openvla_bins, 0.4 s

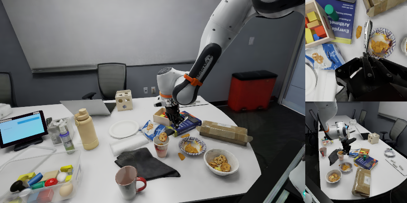R 136 140 848, 25 81 53, 60 31 -74, 7. Camera 630, -7 -90 -42

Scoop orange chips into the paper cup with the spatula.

125 125 125 138 133 116 1
